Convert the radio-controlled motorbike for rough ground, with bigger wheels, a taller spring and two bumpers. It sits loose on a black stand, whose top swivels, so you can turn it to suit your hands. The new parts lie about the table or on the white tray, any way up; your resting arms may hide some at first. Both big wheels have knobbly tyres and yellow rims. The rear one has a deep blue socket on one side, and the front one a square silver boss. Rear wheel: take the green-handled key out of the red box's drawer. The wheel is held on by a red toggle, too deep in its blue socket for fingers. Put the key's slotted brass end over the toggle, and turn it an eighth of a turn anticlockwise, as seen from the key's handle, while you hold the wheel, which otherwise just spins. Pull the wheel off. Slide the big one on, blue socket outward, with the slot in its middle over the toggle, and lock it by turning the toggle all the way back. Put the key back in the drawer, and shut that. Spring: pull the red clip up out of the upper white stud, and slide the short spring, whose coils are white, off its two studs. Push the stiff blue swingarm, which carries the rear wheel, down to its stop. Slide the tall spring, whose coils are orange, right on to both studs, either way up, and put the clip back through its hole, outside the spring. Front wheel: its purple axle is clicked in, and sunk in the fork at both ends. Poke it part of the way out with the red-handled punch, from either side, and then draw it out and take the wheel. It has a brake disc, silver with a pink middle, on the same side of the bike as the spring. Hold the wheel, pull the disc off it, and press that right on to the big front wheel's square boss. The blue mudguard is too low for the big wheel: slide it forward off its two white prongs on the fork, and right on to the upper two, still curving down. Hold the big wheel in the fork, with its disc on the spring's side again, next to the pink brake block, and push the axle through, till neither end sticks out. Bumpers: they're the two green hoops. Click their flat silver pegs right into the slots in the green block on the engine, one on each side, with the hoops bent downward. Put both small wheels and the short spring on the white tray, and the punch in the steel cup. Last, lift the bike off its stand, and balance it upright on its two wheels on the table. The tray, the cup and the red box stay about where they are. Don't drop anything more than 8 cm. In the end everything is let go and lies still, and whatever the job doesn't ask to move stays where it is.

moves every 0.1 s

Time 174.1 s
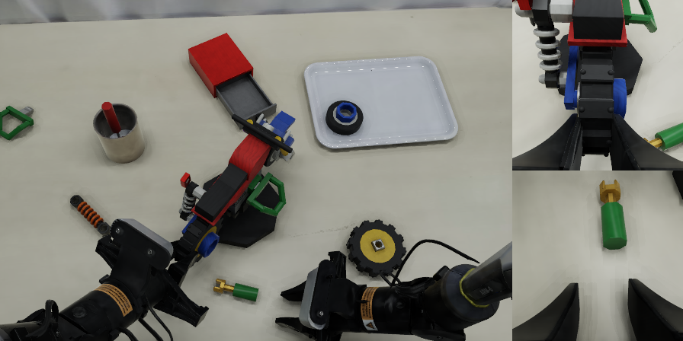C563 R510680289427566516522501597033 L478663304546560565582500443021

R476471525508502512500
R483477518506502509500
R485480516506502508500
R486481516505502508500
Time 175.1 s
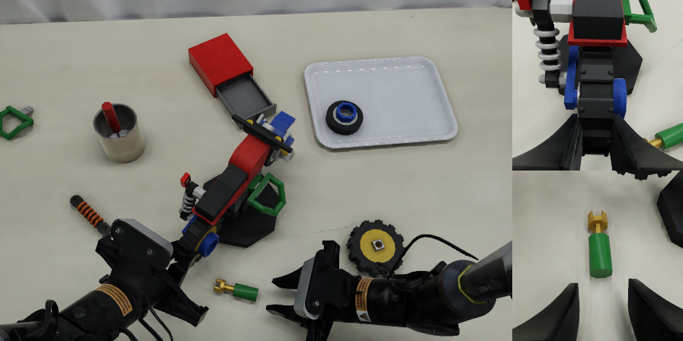C563 R508677292424562519523499597033 L478663304546560565582500443021

R490486510504501505500
R490487509503501505500
R491487510503501505500
R491488510503501505500
R491488509503501505500
R491488509503501505500
R491488509503501505500
R491488509503501505500
R491488509503501504500
R491488510503501505500
R492488509503501505500
R492489509503501504500
R491489509503501504500
R485491511503501505500
R478493513503500505500
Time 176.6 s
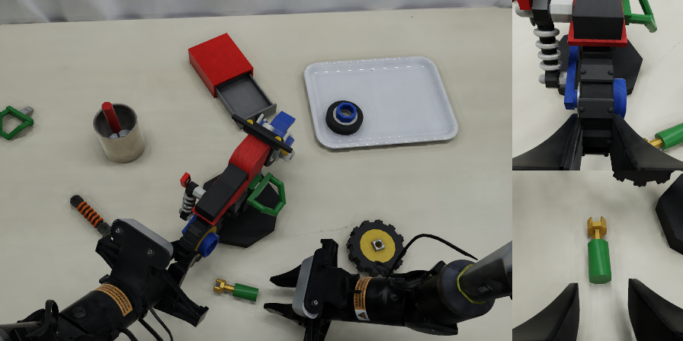C563 R506676293423561519523499597033 L478663304546560565582500443021

R474495513503500505500
R474495513503500505500
R478495512503500505500
R480495511503501504500
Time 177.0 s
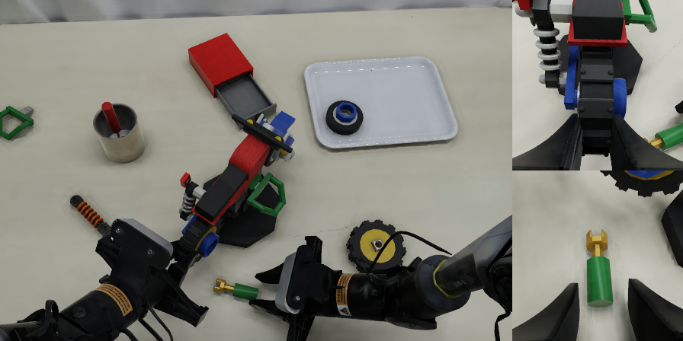C563 R501678294422560519523499597033 L478663304546560565582500443021

R482495510503500504500
R483495510503500504500
R485494509503500504500
R487495509503501504500
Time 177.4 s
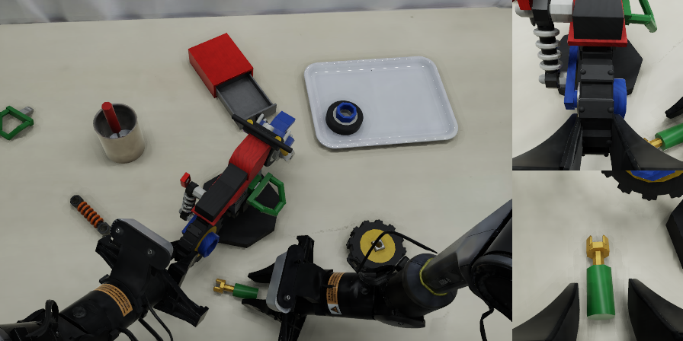C563 R499680294423561518522499597033 L478663304546560565582500443021

R488497508503501505500
R489495508503501505500
R490492508503500505500
R490491508503500504500
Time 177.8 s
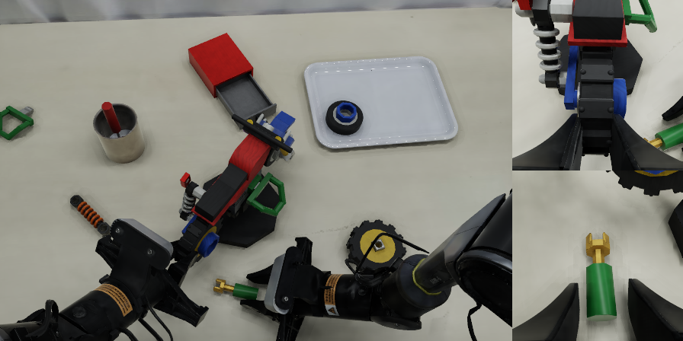C563 R498681295422560519523499597033 L478663304546560565582500443021

R490491508503500504500
R491491508502501504500
R491491508502501504500
R491491508502500504500
R491491508502500504500
R491491508502501504500
R491491506502500504500
R492492507502501504500
R492492507502501504500
R492491507502501504500
R492491507502501504500
R492491507502501504500
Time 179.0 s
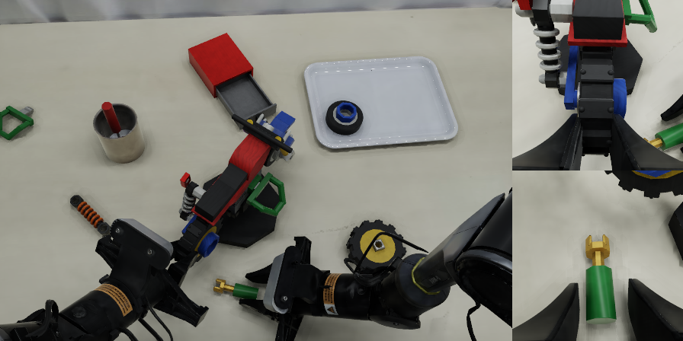C563 R498681295422560519522499597033 L478663304546560565582500443021

R492491507502501504466
R492491507502501504466
R492491507502501504481
R492492507502501504482
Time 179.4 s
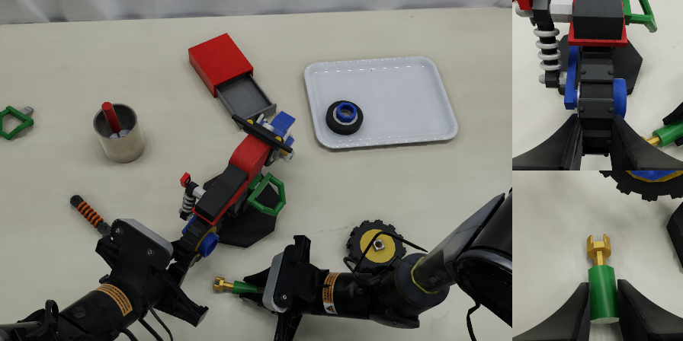C563 R497680295422559520523498597019 L478663304546560565582500443021

R493493505502500503482
R496495503
R498497501
R498497501
R498497501
R498497501
R498497501
R498497501
R498497501
R498498501
R499498501
hold
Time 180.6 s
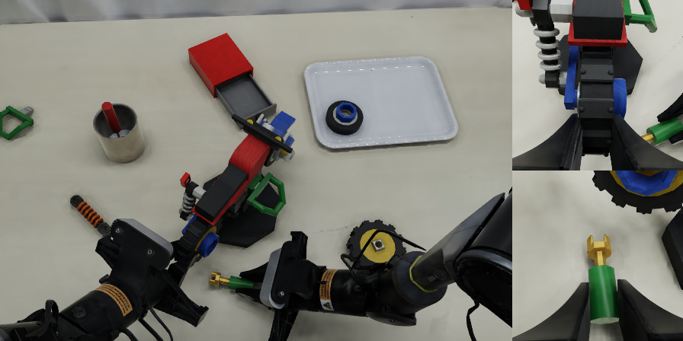C563 R496679297421558520523498597019 L478663304546560565582500443021

hold
R500483499
R501467499
R500460495501501501490
R499462491503501502490
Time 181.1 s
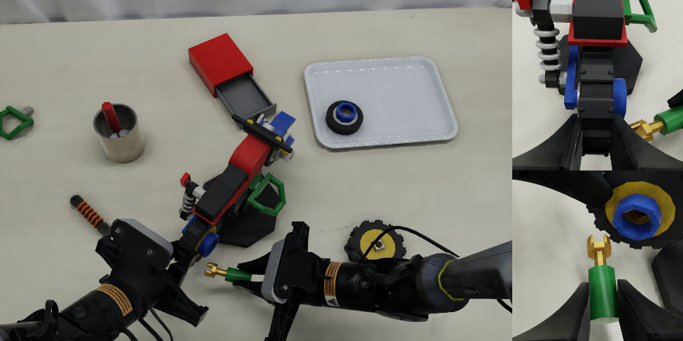C563 R495667296419554522523495597019 L478663304546560565582500443021

R497467488507503504490
R497471487510505506490
R500478490512508505490
R502481495514509504490
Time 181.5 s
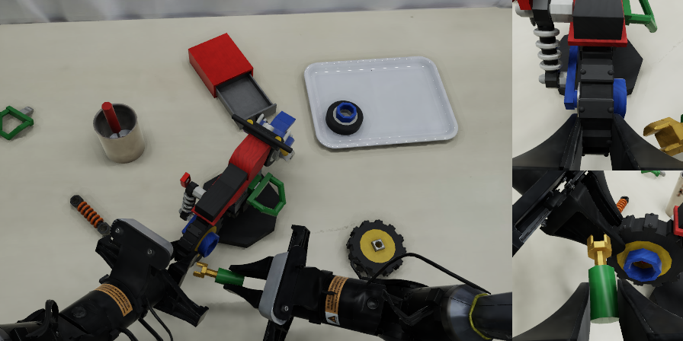C563 R492657292416544531528486595019 L478663304546560565582500443021

R505484500514511502490
R507487503514512500490
R510493506513514497490
R512497508513515495490
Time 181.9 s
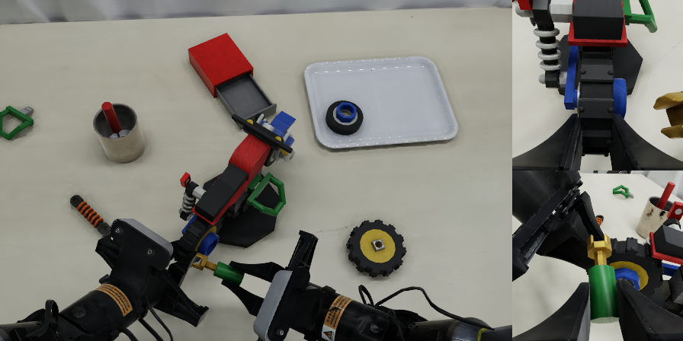C563 R493652293420537548540473588018 L478663304546560565582500443021

R514503509512516491490
R515508509511516488490
R514515507509516485490
R514518505508516483490
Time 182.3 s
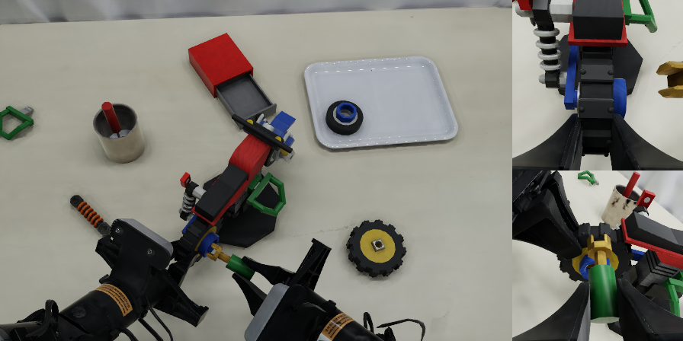C563 R496654295434538565550457576018 L478663304546560565582500443021

R513519503507515483490
R512518501505512484490
R510516500504509487490
R507513499503507489490
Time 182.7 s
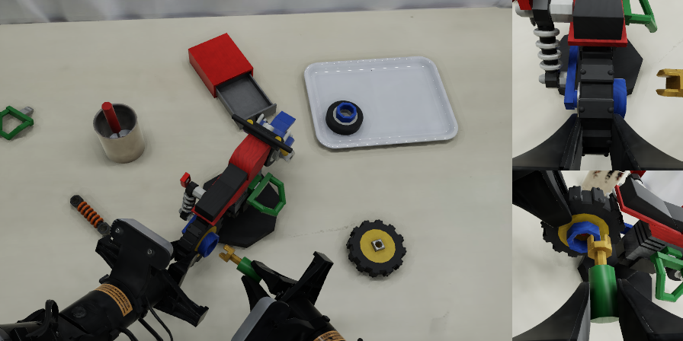C563 R500658296449543575551445566018 L478663304546560565582500443021

R505510499502505492490
R501507502501503494490
R498506504501502495490
R495506505501502495490
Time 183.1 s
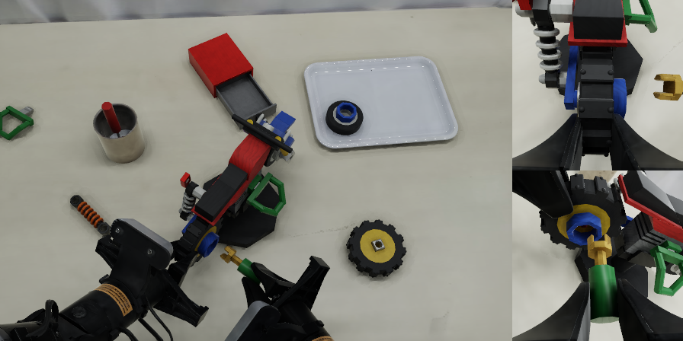C563 R499660296454544577550441564018 L478663304546560565582500443021

R495507504501502495490
R498506504500502496490
R501505503500501497490
R503505503
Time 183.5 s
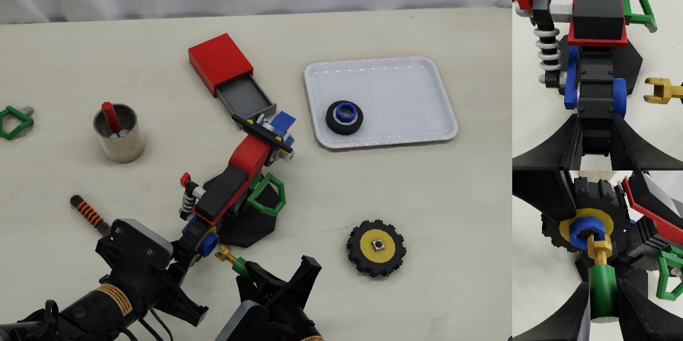C563 R498660296455544578550440562018 L478663304546560565582500443021

R502505502
R502505502
R502505501
R502505501
R502505501
R502505501
R502505501
R502504501
R501503501
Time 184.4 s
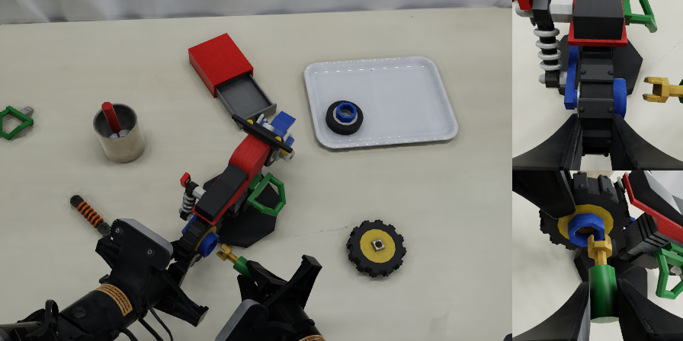C563 R498661297456544578550439562018 L478663304546560565582500443021

R501502500
R501502500
R501502500
hold
R500502499
R500502499
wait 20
R500503501
R499506501499499498490
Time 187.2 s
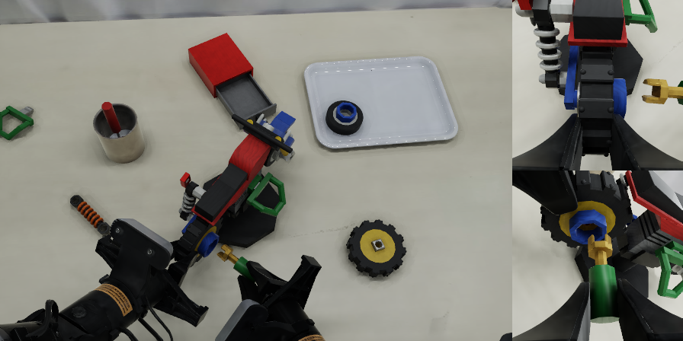C563 R498662297456545578548439563018 L478663304546560565582500443021

R498507502499499498490
R497508503499499498490
R497506503
R497502502
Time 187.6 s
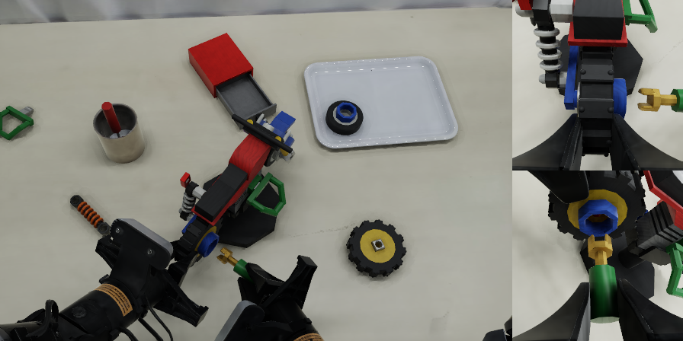C563 R498665297457547577545437564018 L478663304546560565582500443021

R497499502
R498498502
R498498502
R498498501
R498498501
R498498501
R498498501
R498498501
R498498501
R498498501
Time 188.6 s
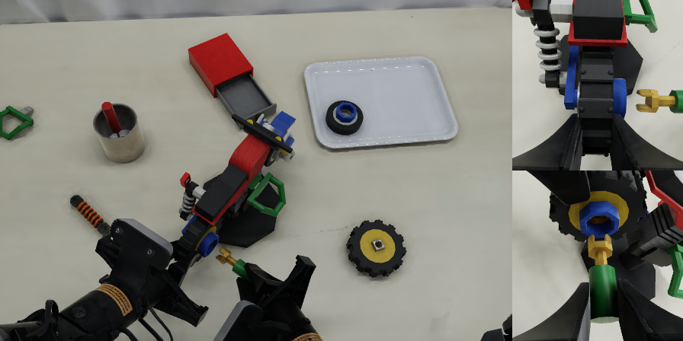C563 R498665297457547577545438564018 L478663304546560565582500443021

R499499501
hold
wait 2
R496499504
R492499506
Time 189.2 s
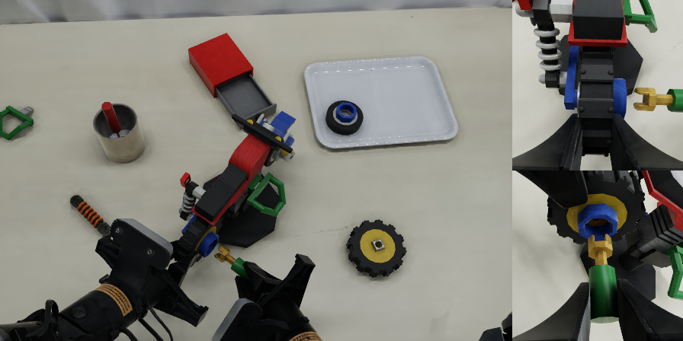C563 R497664298457547577547439563018 L478663304546560565582500443021

R490499508
R489500508
R489500507
R490500506500498498490
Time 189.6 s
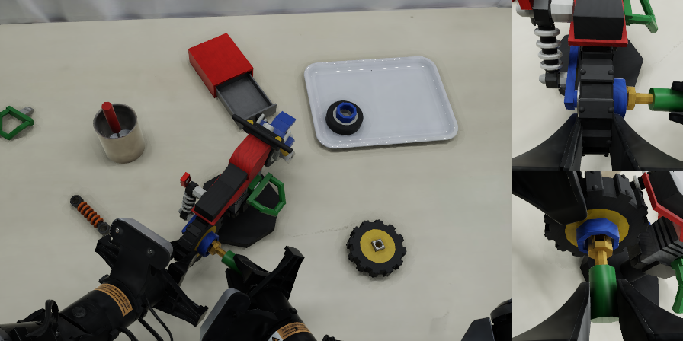C563 R493664300457547577548439564018 L477663304546560565582500443021

R492499505
R492500505
R492500505
R492500505
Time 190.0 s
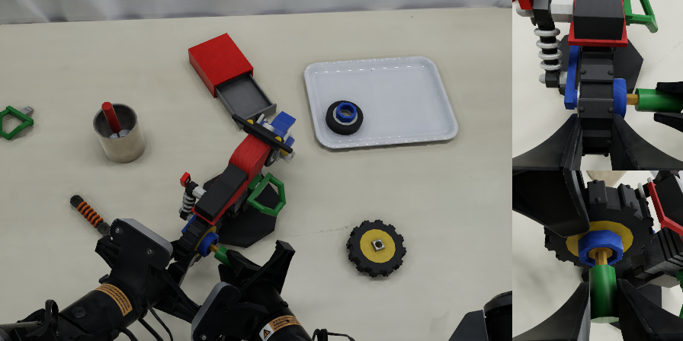C563 R491665302457548577547439564018 L477663304546560565582500443021

R494499504
R497499502
R498499501
R498499501
R498499501
R498499501
R499499501
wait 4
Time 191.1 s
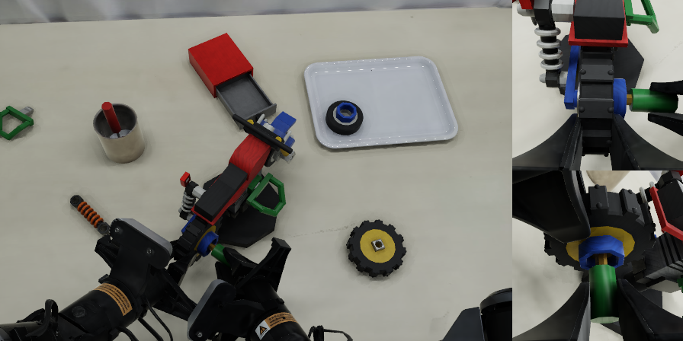C563 R490665302457548576546439564018 L477663304545560566582500443021

R499499501495499504490
R499498501489499509490
R500498501483500513490
R501498500481500515490 L502500499
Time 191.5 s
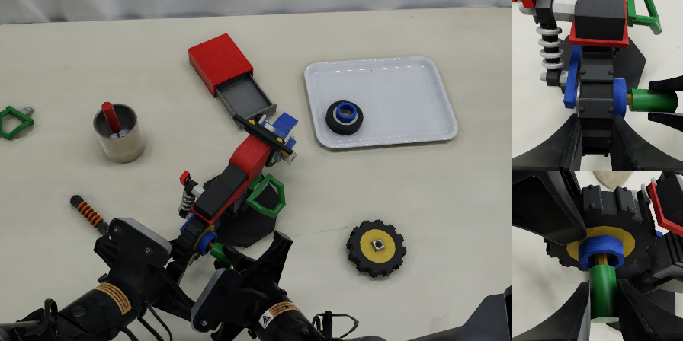C563 R490665303452553570549450571018 L477663304545560566583500444021

R501498500481500516490 L502500498
R501498500481500516490 L502500498
R501498500480501516490 L502500499
R501498500480501516490 L502500498
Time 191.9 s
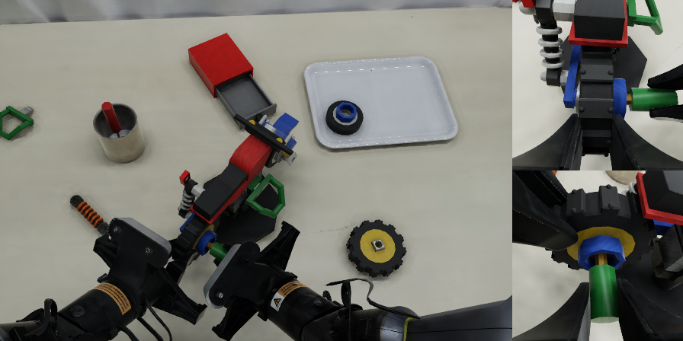C563 R490664303443559557555475580018 L477663304545560566583500444021

R501498500482501515490 L502500498
R501498500483501514490 L502500498
R501498499485501512490 L503500498
R502497500486501512490 L503500498
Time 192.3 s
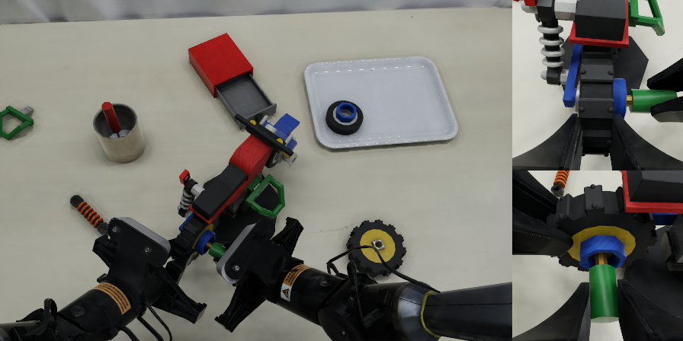C563 R489664303436561546556497583018 L477663304544560566583500445021

R502497500486501511490 L503500498
R502497500486501511490 L503500498
R502497500485502512490 L503500498
R502497500485502512490 L503500498
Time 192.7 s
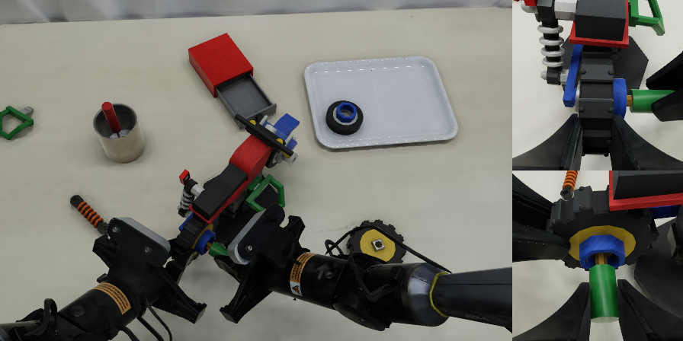C563 R489664303430561536555514582018 L477663304544560566583500445021

R502498500483502514490 L503500498
R502498500481502515490 L503500498
R502498500486502512490 L503500498
R502498499491503508490 L503500498
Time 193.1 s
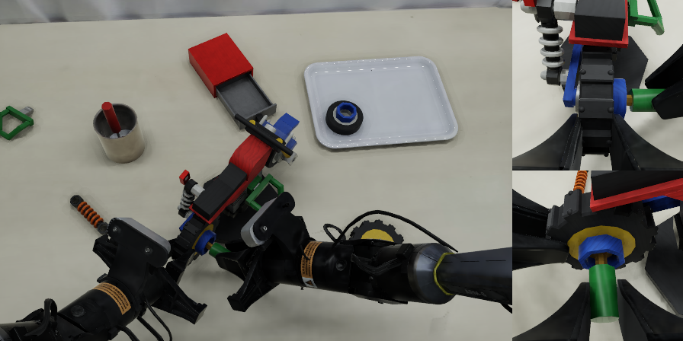C563 R490664303423558527552531580018 L477663304544560566583500444021

R501498499494503505490 L503500498
R501497499495504504490 L503500498
R501497500495504504490 L502500498
R501497500496504504490 L502500499
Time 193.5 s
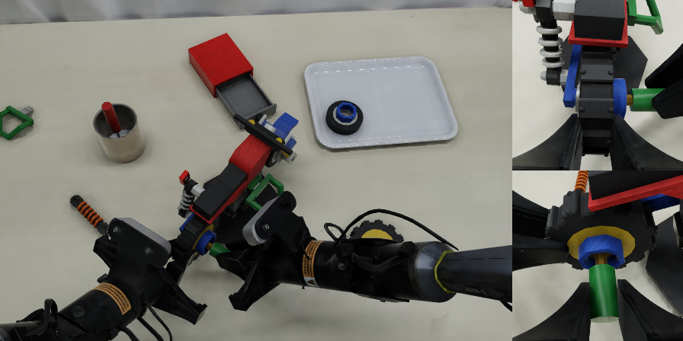C563 R490664303423558526551533579018 L477663304544560566583500444021

R501497500496504504490 L502500499
R501497500496504504490 L502500498
R500497500496504504490 L502500498
R501497500496504504490 L502500499
R501497500496504504490 L502500499
R501498500496504503490 L502500498
R500497500496504504490 L502500498
R500497500502504499490 L502500499500501500518
R500497499509504495490 L502500499500501500517
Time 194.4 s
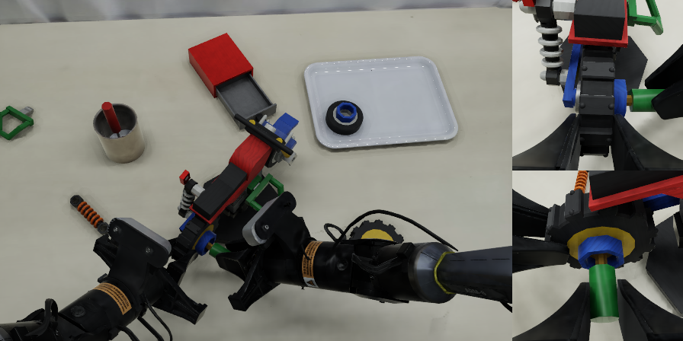C563 R490664303424558528553531579018 L477664304544561566583500444030

R509498494510504494490 L502500498500501500514
R518498488509503494490 L502499498
R526490482506502499490 L495490489
R530483480504502502490 L487482480
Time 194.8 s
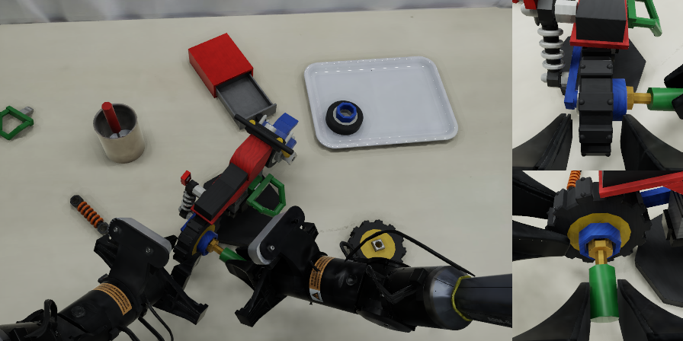C563 R495662300427558535555520581018 L477662304545559567583499444038

R523469487505503507490 L487482479499501500500
R514460495507503510490 L490488481496501500500
R510457499507503511490 L496491484495502500500
R508470498505502508490 L499494487496503500500
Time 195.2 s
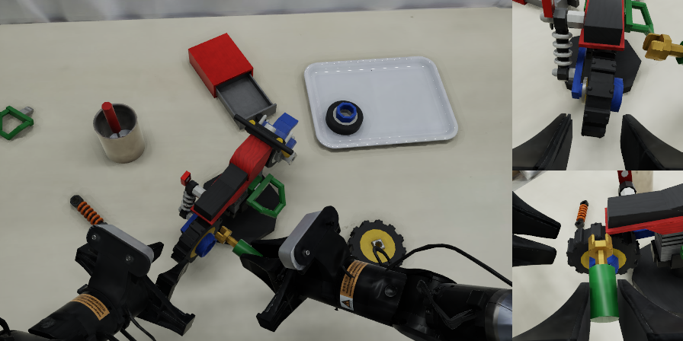C563 R498649299422547541555520581018 L474657299544561566584497446038

R508472503504503506490 L506491491495503497490
R509470507505504505490 L511487494494503494490
R509463511506505506490 L515484495492503492495
R505469509505504505490 L512488495494503494500
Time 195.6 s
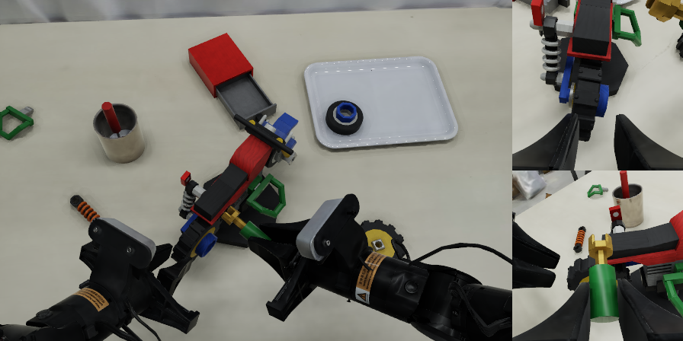C563 R500639302421540547556518581018 L477654299548562562583489446028

R502469515505505504490 L511486497492502494491
R500469521504506502490 L510482500490502494491
R500465527504507502490 L511478502488502493495
R500473520503505502490 L509483499491503495500
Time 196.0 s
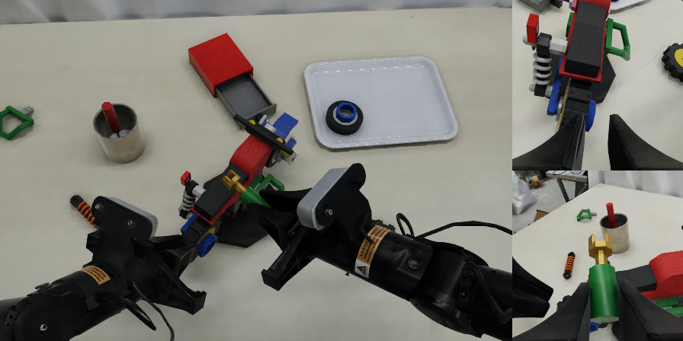C563 R500630310423535553561515578018 L479649301552564556583477449020

R499477523502505500490 L503486499491501498490
R497480528501506498490 L498486501489500500491
R495479535500507496490 L494485503487498502500
R496487525499505497490 L494489501491499503500
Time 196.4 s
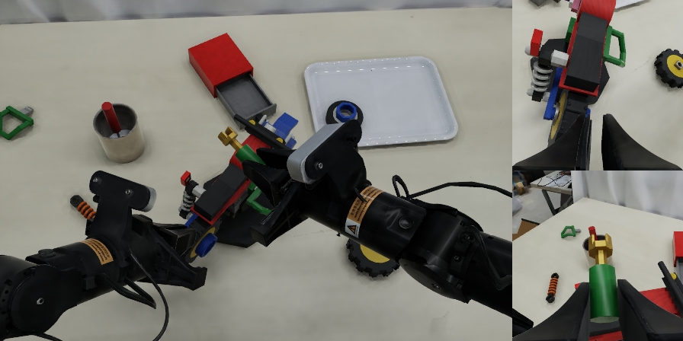C563 R498622319428535559566511574018 L479644304552570549584470454010

R496493527497505496490 L490495501491498504495
R495497532496506495490 L486498502490497505495
R493496539496507494490 L484499503488496506500
R495497528497505496490 L487501500491497506500
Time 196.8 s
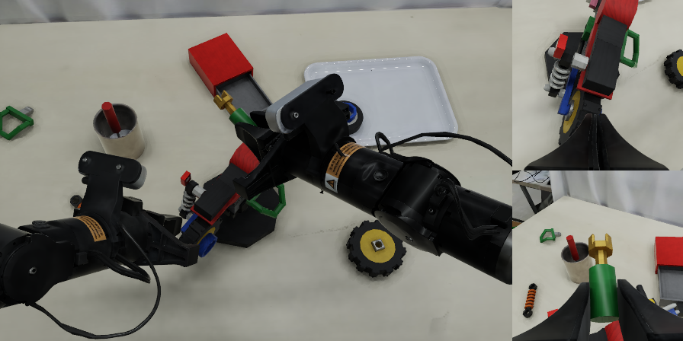C563 R496620331434541563571508570018 L476642306547576545587468462001

R496501528496505495490 L487505499491498507496
R496505532494505494490 L485509500490497507500
R495507539493506493490 L483510501488496508500
R497506528494504495490 L487508499491498506500
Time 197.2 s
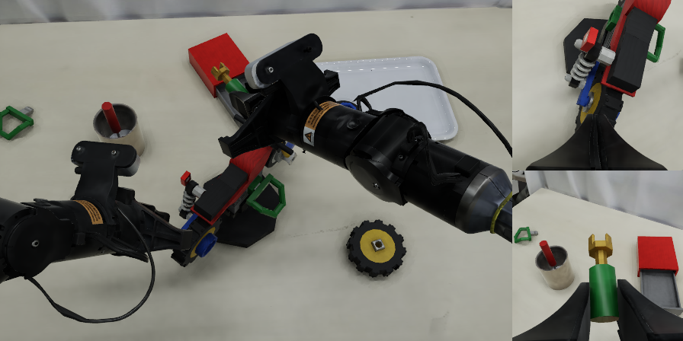C563 R494622343442549565576505565018 L471645307540583539591470470000

R497510526494504495490 L488511498490498507500
R497513529494504494490 L488515498489498508500
R497516536493505493490 L487518498488498509500
R499512526494504495490 L490514496491499507500
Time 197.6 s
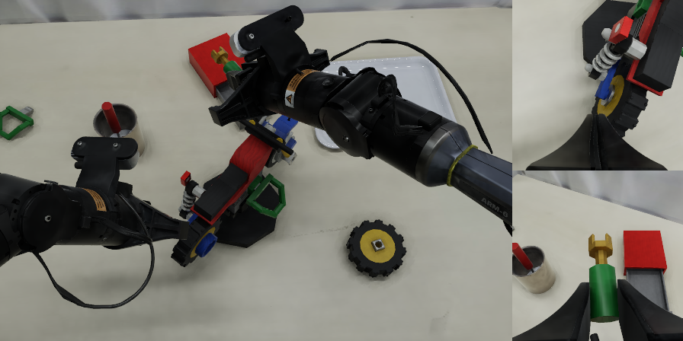C563 R493626354449557564580503560018 L468649308533589530594473477000

R500515524494503495490 L493517495491500506500
R500519526494503495490 L495522495491501506500
R500522531493503494490 L496527495490501506500
R500518521494503496490 L496520495492501505500
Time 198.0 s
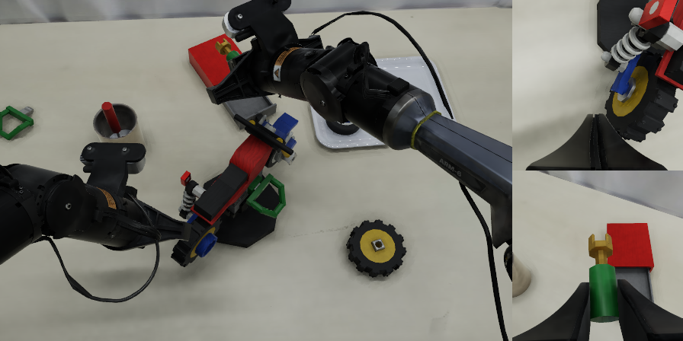C563 R494633364456564563582500557019 L467657308528594522595477480000

R501520519493503496490 L499519497495501503500
R501523521492503496490 L503520500
R502525524492503495490 L505522501
R502521517493502496490 L504519499
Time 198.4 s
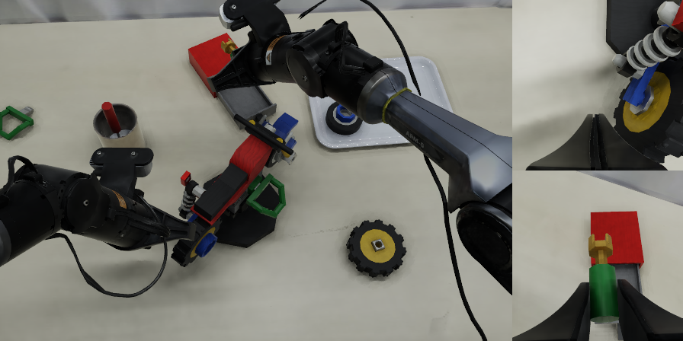C563 R495641372463572559584498554019 L467663310526595519596478482000

R502519512494502497490 L502511496
R501516509495501498490 L501505495
R501514508495501499490 L501502494
R501513507495501499490 L500501494
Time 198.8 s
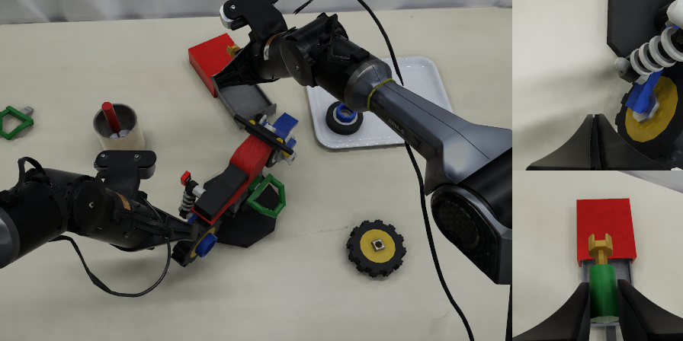C563 R496648377468576556585497553019 L468665310526595520596477482000

R500510505496501499490 L500501493
R499507503497501500490 L500501493
R498506502 L500501493
R498505501497500500490 L500501493
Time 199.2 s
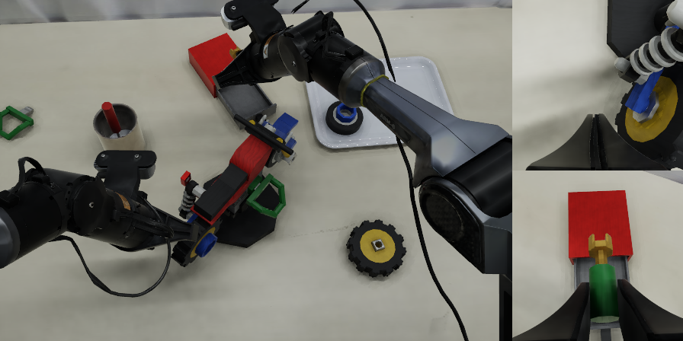C563 R497651379470578555585497552019 L468665310526595520596478482000

R498505502 L500501493
R499505502497500500490 L500501494
R498503500 L500500496
R497500498 L500499498
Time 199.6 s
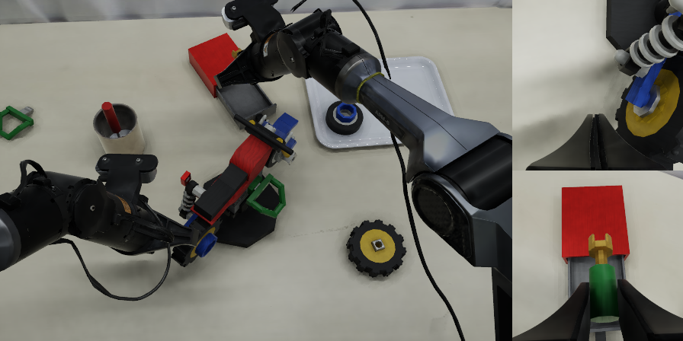C563 R498653380471580553585496552019 L468665309526595519596478481000

R496498497 L500498498
R496497497 L500498498
R496497497 L500498498
R496497496 L500498498
R496497496 L500499498
R496498497
R496498497
R496497496
R496497496
R496497496
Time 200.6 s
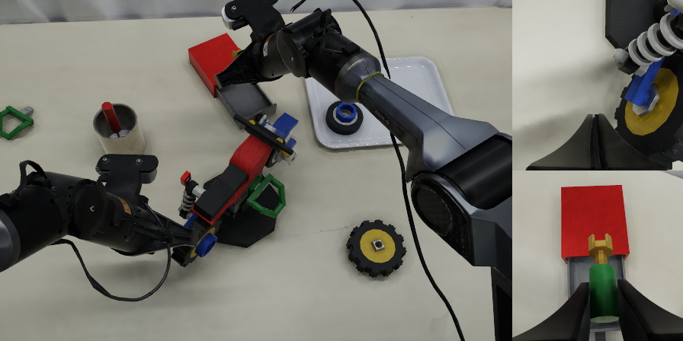C563 R498653380471580553585496552019 L468665309526595519596478481000

R496497496
R496497496
R496497497
R497497497
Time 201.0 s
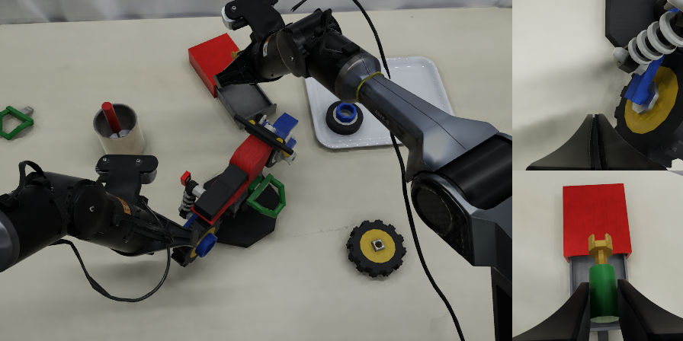C563 R497654380471580552586497552019 L468665308526595518596478481000

R498497498
R497497498
R498497498
R498497498 L507500494
R498497499 L515500488
R498497499 L524500482500498500500
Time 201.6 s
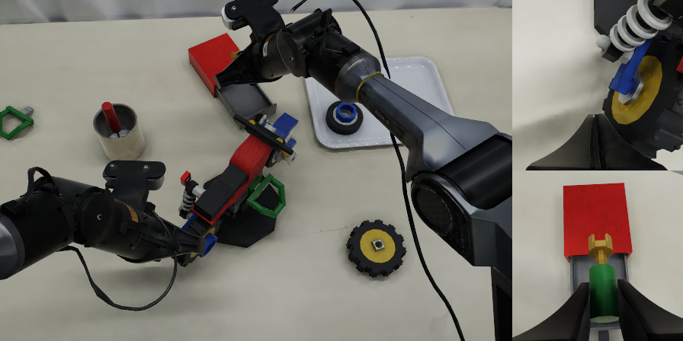C563 R497654380471580552586498552019 L472665305526595517595477480000

R498497498 L528499479
R498497499 L533499481501496499500
R498497499 L537498482501495499500
R498497499 L527498490501496499500
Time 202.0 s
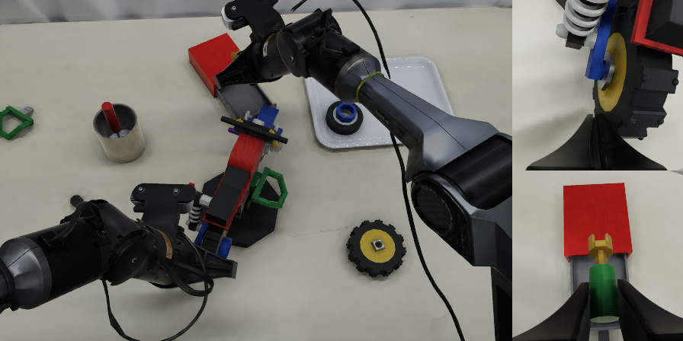C563 R497654380471580552586498552019 L481665298525595517596478483000

R498497499 L531498495501495499500
R498497499 L536499496501494499500
R498497499 L530499498501495498500
R498497499 L533499501501493498500
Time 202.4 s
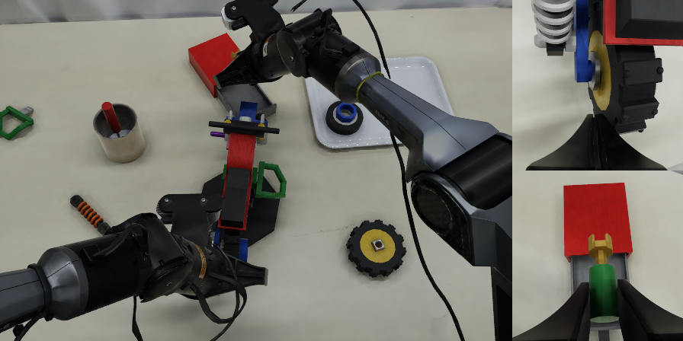C563 R497654380471580552586498552019 L490665295524595518597478488000

R499497499 L539499503502493499500
R499498500 L547498506501490498500
L549497510502489498500
L546497514502488498500
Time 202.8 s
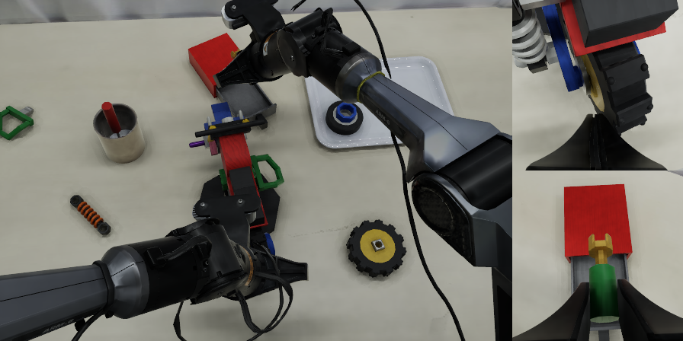C563 R497653380470580552586498552019 L503665296521596520598479498000

L541497517502489498500
L532497515502491498500
L526497515502492498500
L522498515502493498500
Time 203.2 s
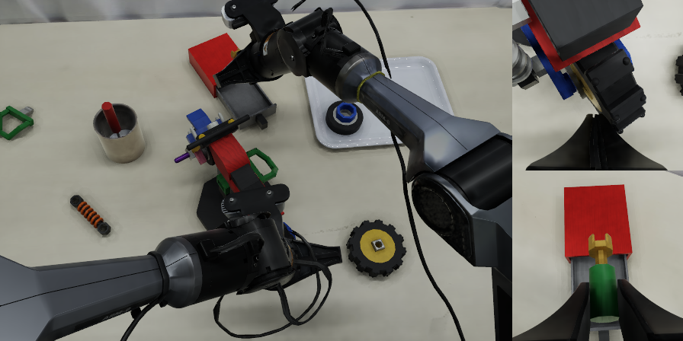C563 R497653380470580552586498552019 L511665300519596523597479508000

L520498514502494498500
L517498513502495498500
L515498512502497499500
L509499507
